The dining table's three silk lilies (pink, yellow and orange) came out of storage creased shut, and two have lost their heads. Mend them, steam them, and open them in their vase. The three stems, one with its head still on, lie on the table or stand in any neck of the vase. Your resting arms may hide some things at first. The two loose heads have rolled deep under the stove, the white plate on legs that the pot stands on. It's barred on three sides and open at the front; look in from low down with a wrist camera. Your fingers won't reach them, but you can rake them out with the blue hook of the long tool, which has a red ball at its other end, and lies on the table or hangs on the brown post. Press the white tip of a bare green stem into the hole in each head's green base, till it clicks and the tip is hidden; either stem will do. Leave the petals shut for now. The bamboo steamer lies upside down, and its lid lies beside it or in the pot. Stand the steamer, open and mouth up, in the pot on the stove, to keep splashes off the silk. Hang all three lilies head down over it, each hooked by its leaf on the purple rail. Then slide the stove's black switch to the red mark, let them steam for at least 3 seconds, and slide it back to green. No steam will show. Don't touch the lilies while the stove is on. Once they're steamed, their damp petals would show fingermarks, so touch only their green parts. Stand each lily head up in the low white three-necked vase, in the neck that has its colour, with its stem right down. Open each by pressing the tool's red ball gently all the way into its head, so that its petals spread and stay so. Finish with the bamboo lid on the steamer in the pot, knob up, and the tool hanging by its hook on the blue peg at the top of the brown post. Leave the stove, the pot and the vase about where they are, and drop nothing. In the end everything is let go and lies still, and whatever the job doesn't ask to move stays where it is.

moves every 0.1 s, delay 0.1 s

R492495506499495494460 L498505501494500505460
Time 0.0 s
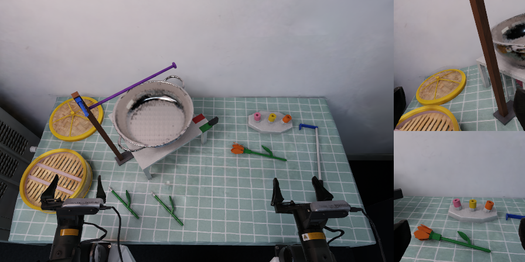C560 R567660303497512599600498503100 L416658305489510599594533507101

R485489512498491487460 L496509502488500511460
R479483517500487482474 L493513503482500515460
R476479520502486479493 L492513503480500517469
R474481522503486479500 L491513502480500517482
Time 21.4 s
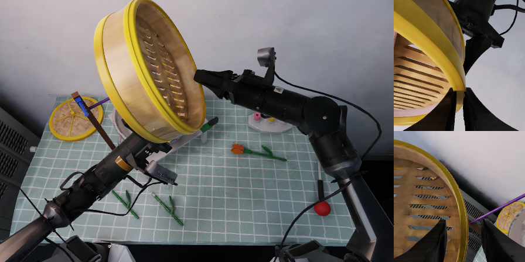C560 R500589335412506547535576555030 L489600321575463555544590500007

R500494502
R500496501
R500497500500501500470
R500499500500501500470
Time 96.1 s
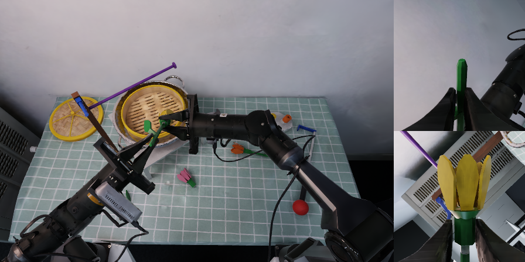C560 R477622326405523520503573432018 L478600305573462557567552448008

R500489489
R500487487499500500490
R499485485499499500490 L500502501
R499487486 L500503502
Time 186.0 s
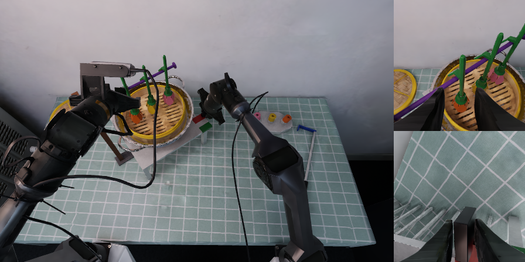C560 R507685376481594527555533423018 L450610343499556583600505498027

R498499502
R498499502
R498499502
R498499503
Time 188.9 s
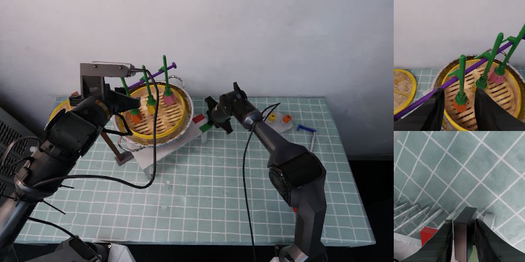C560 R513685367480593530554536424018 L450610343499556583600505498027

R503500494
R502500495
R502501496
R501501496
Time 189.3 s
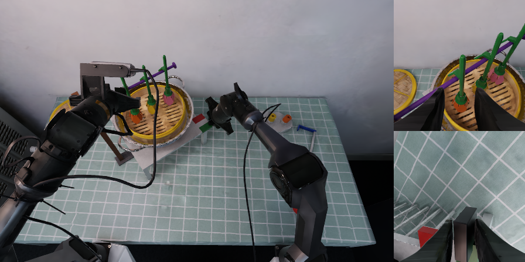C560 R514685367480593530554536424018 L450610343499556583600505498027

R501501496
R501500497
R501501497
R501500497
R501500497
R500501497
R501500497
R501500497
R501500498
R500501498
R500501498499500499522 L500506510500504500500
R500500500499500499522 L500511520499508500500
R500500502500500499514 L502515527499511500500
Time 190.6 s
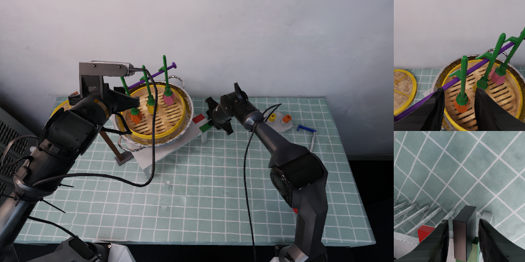C560 R514685365479594528554535423038 L449611346501556583600505496027

R500500504 L505519529499512501500
R502490503 L506519526500508501500
R504483501 L505516522501505500500
R505478500 L504513517
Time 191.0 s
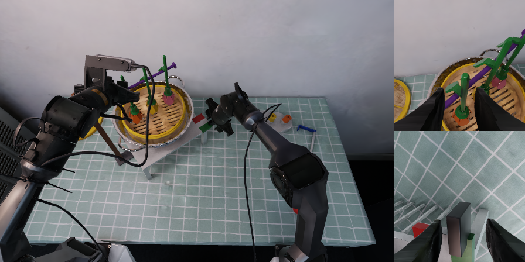C560 R514684364480594527554534423039 L450616353507557582599506487027

R503482502 L503508511
R503485503 L502505506
R503487503 L502503502
R504488503 L502502501
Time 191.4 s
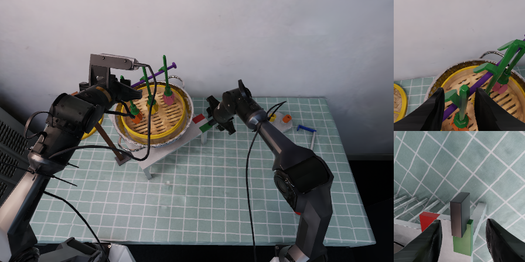C560 R514679363479594527554534423039 L450618357508557582599505486027

R503488503 L502502501
R503488503 L502502501
R503488504 L502502501
R503488504
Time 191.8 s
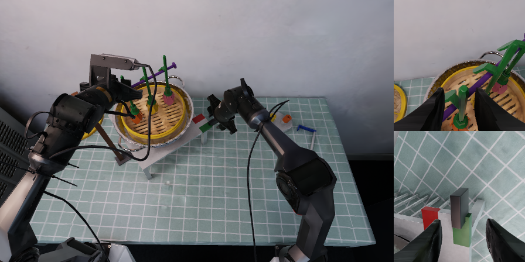C560 R515675362479594527554534423039 L450619357509556582599505486027

R503491505
R503494505
R502496506
R502497507
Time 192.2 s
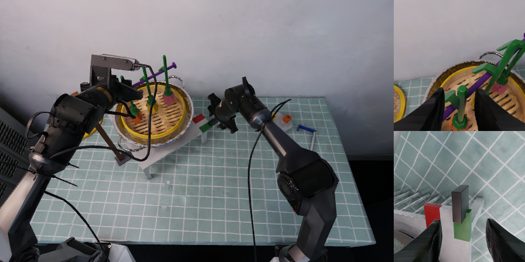C560 R515674361479594527554534423039 L451619357509556582599505486027

R502497507
R502497507
R502499506
R503501504
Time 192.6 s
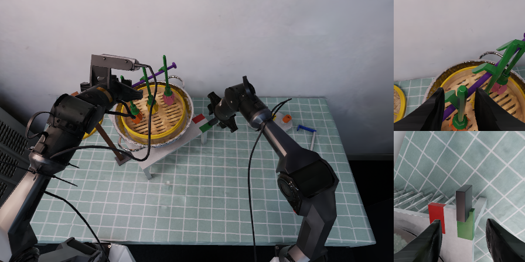C560 R515672362479593529554536424039 L451619357509556582599505486027

R502503503
R502503502
R501502501
hold
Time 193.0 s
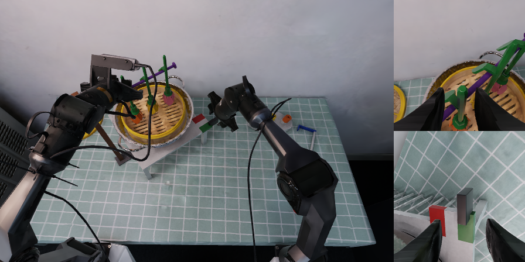C560 R515673363480594529555535424039 L451619357509556582599505486027

hold
hold
L500500500500500501472
L500500500500500501472
L500500500500500500487
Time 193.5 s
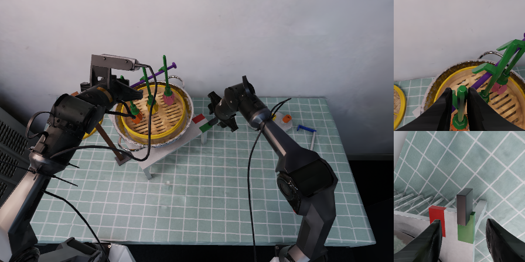C560 R515673363480594529555535424039 L451619357509556582599505486010

L499500500500499500493
L499500500500499500493
L499500500500500500493
R498485502503501505487 L501493498
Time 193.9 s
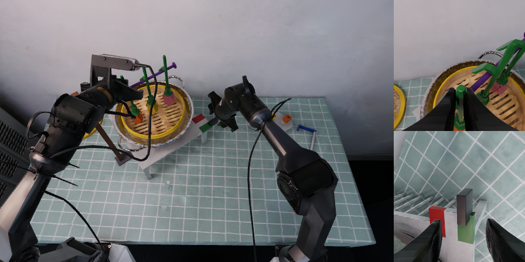C560 R516673363480594529555535424039 L451619357509556582599505486007

R497470504507501509487 L502485495
R495460505509501512493 L503480494
R494445505513501516500 L504470493
R494436504515501518500 L504464493
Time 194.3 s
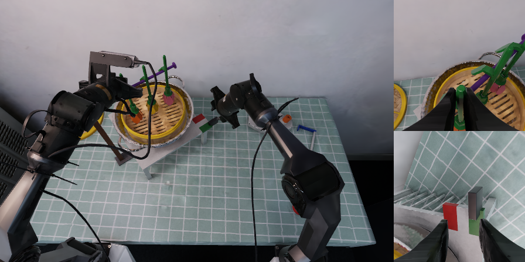C560 R516665364474590535550544425027 L451615356509557582599505486007

R495437502516500517500 L509472486
R497443500514500515500 L513482480
R498449499513500513500 L516489476
R498466498509500509500 L509490482
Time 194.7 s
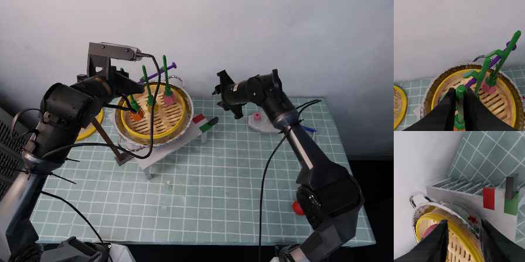C560 R515646366460577549539563433026 L455609353509558581599506485007

R499466497509500508500 L511487482
R500462496510500509500 L516489481503499497493
R501455495511500511500 L520489479503500496493
R501463496510500509500 L513489484503500496493
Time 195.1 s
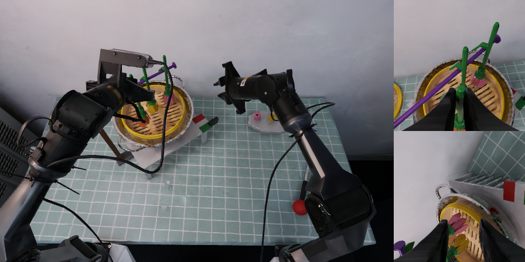C560 R515635365454568557532572438026 L461608348510558581599506484007

R500464493510499509500 L518494496504502494493
R499463491511499509500 L525497506506504492493
R499458489512499510500 L534498513508506489493
R499466491510499508500 L529498512507505491493
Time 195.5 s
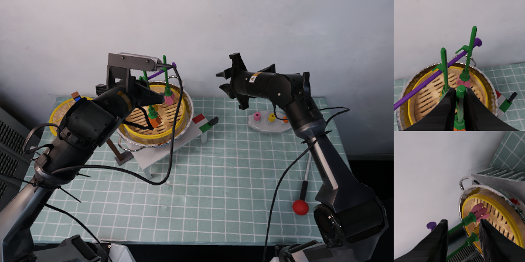C560 R516624364448558563524581446026 L468608347516554583598500481007

R499467489510499509500 L532501513506506491493
R499468486511499510500 L536502513505507489493
R498464483513499511500 L541502515506508487493
R498471487510499508500 L532501510504507490493
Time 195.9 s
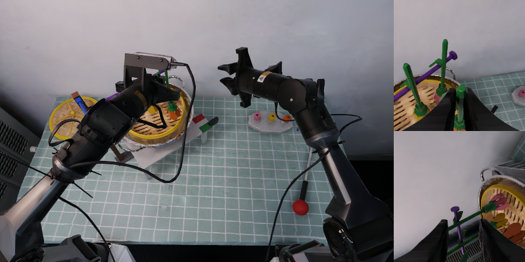C560 R515614360443545569516588455026 L479609352526547584596492475007

R500471485511500509500 L534502508504507488493
R501472481512500510500 L538502507504508486493
R501471479513500511500 L541502507504509485493
R504472476514502513500 L544503506503510483493
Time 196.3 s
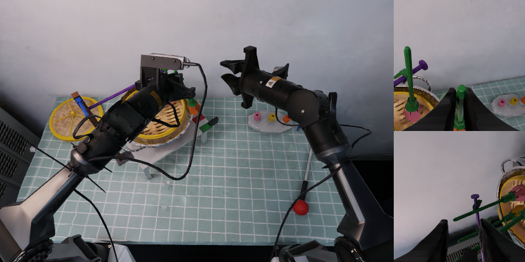C560 R516606355440532573507593465026 L489611355538540584593482467007

R508475473514504514500 L546504505503510482493
R509481476512505512500 L539502503503509483493
R516492477510508511500 L538501500502509483493
R524503476509512510500 L537501499502510482493
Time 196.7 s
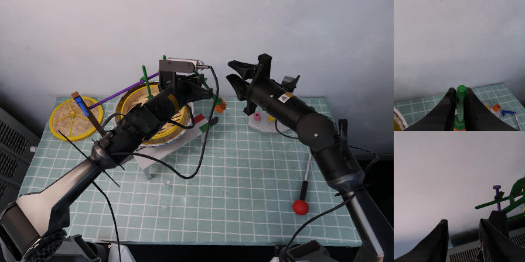C560 R519599348441514579493597478026 L503615358552530580585468458007

R524507479507512508500 L533499498502509483493
R526513482505512506500 L530500497501508484493
R527519485502512504500 L528499495500508484493
R529525485501513503500 L528499494500508484493
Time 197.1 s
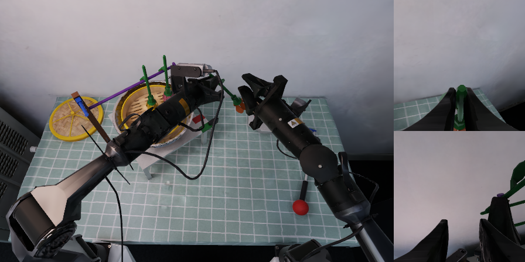C560 R527603341451504587482597485026 L513617358562520575575456450007

R522519489500510502500 L521497495501506487493
R522519488500510502500 L520498494500507487493
R524521487500510501500 L520498493499507486493
R528526485499512501500 L523499491499508484493
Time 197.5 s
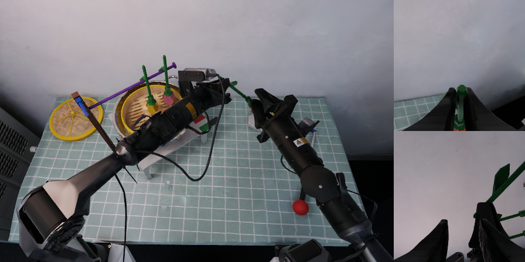C560 R535611338461504592479597487026 L519619357570512571564446446007

R521520489499509500500 L518498491500507488493
R522521489499509499500 L517498491500507489493
R524525488499510498500 L516497490499507487493
R525528486499510498500 L517497489499508486493
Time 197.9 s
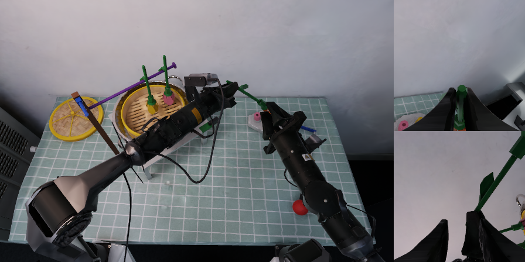C560 R543619334472505596476596488026 L525621356575504566553438443007

R520523489499508499500 L514497490500507488493
R512513493499505499500 L516498488499509485493
R505505497 L517499486498510482493
R502502498 L514498488498508485493
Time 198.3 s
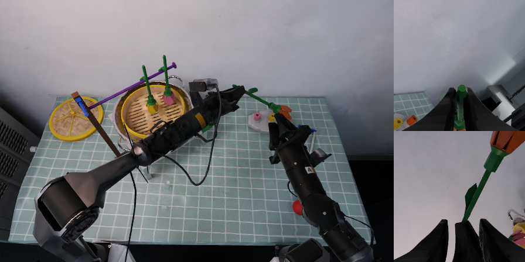C560 R548625331480506598476596489026 L530622353580495559540431440007

R501501498 L511498487498508485493
R500501498 L508496488498508485493
R500501498 L507495488497508484493
L506495490498506488493
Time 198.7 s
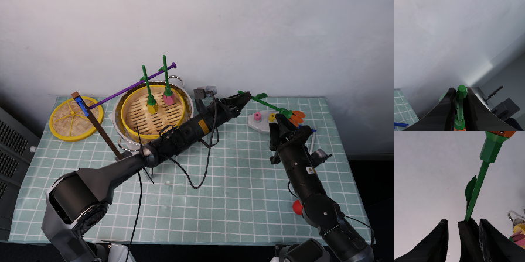C560 R549625330481506598476596489026 L534624350584484552524424439007

L504495490498505489493
L503496490498505489493
L502496490498505487493
L502497490497506487493
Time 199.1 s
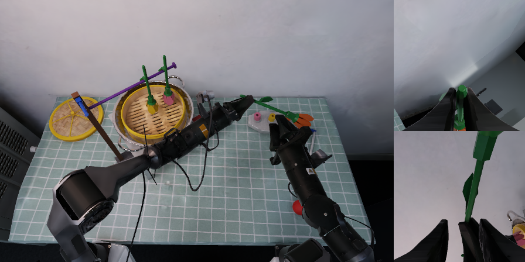C560 R549626330481506598477597489026 L535625347585477548512421440007

L501496492498505489493
L500494494499503493493
L500493496500501496493
L500493497
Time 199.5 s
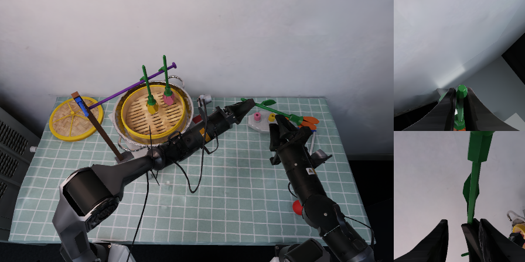C560 R549626330481506598477597489026 L536626346584471545503419442007

L500493497
L499493497
L499494498
L499495499
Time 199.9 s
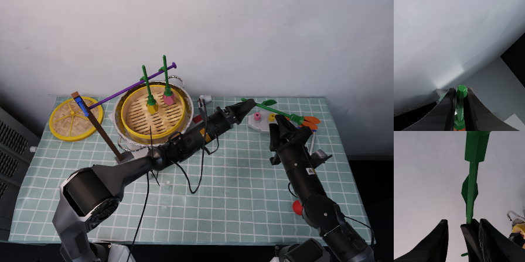C560 R549626330481506598477597489026 L536625345584470545502418442007

L499496499
L499496499
L500497499
L500497499
L500497499
L499498499
L499498500
hold
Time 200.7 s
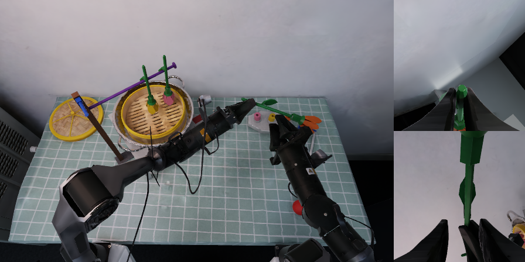C560 R549626330481506598477597489026 L536624345584469545501419442007

hold
hold
R499501505501499501500
R498502510
R496503514
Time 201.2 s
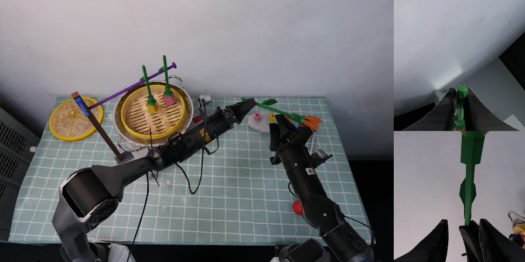C560 R549625330480505598476597491026 L536624345584469545501419442007

R494505516500497500500
R493505517499497500500
R494504516
R495502514
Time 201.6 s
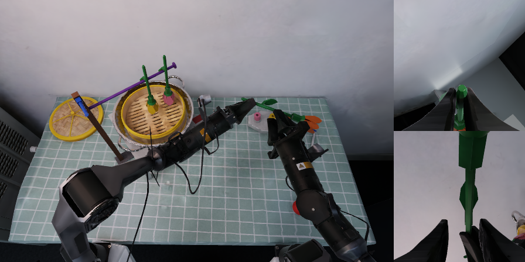C560 R548626335479504598476597491026 L536624345584469545501419442007

R496500513
R497499511
R498499511
R499499512
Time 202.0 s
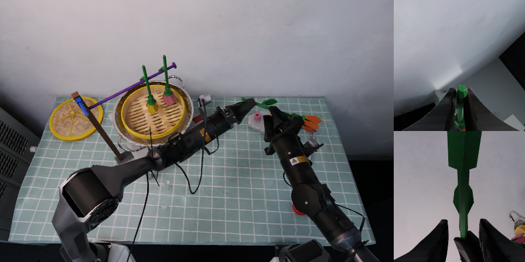C560 R546628338477506597476596489026 L536624345584469545501419442007

R500498511
R501496508
R502495506
R502495505
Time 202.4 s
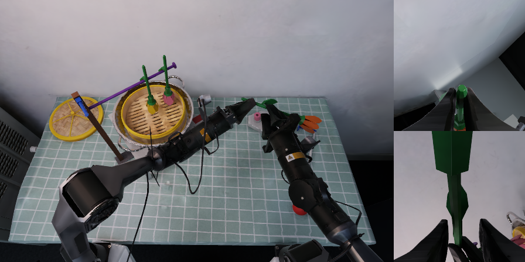C560 R545629340477507597477596487026 L536624345584469545501419442007

R502495504
R502495504501501501473
R502495504501501501473
R502498503501501501488
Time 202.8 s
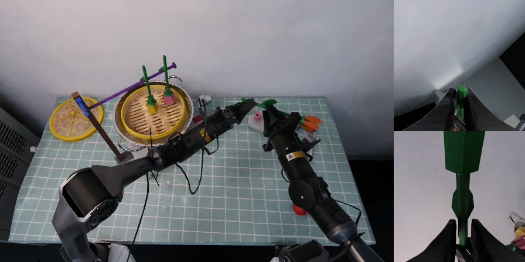C560 R546628341477506597476596489009 L536625345584469545502419442007

R501500502500500500493
R501500502500501500493
R502500501500501500493
hold
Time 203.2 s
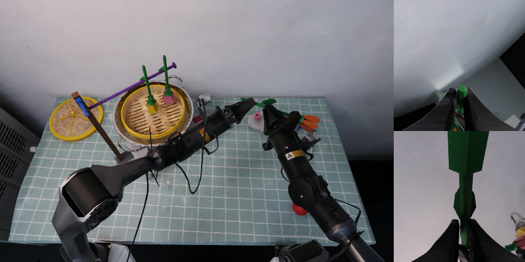C560 R545627341477505597476596489007 L535625345584469545502419442007

hold
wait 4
L501499499500501499520
L501499499500501499520
L501499499500500500514
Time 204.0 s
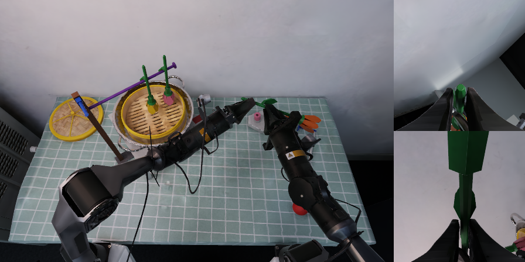C560 R546628342478506597476596489007 L536624345584469545501419442018

R496499498
R496500498 L500503501
R496500498 L500502501
R496500499 L500502502
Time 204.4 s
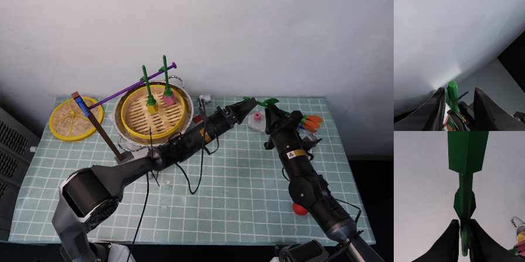C560 R547628342479506598476596489007 L536624345584468545500419442026

R497499499 L500502502
R498500499 L499502501
L487507494
L475511487
L477511488
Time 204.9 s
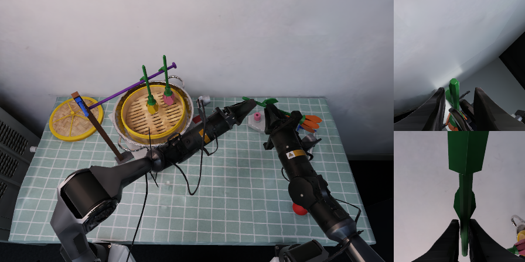C560 R547628342479506598476596489007 L534625343584470545501419442026

L480514496497498502514
L482518503494496506514
R506499509502502492493 L488521512490494511507
R513499518504504485493 L495524521487492514500
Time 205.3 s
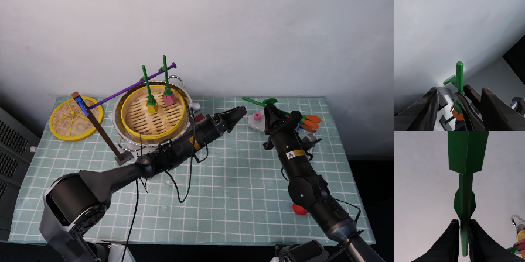C560 R546628342478506598476597489007 L529628341584474547505417444039

R517499525505506479493 L498527525484491516500
R520497528507507477493 L498525525484490516500
R521497529507506476493 L495523522483490515500
R521498529506505475493 L493521519483490514500
